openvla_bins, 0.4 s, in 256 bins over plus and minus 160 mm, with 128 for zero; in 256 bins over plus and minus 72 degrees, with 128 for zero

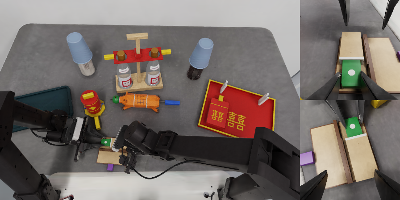R -91 176 694, -57 25 78, 32 -81 49, 62. L -187 162 734, 90 25 35, -7 89 -46, 26. Camera 747, 3 -46 -89

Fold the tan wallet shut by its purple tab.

108 148 112 109 167 171 135 128 128 128 128 128 128 0
